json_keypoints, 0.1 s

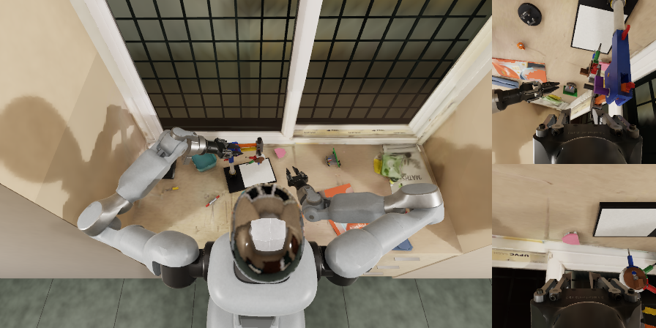R 490 -158 166, 86 21 -47, -24 97 -1, 28. L 497 76 316, 26 -77 -58, 91 40 -12, 36. Camera -151 26 1309, 50 2 -86, 0 -100 -2
{"right": {"points": [387.3, -183.6, 221.9, 496.1, -181.9, 166.1, 484.5, -135.1, 165.6]}, "left": {"points": [465.2, 168.4, 385.4, 522.3, 86.6, 313.0, 471.1, 64.4, 319.6]}}

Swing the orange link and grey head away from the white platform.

{"right": {"points": [387.3, -183.8, 222.0, 496.1, -181.8, 166.1, 484.6, -135.6, 165.6]}, "left": {"points": [491.9, 145.2, 383.0, 549.8, 67.8, 306.3, 496.2, 48.6, 306.4]}}
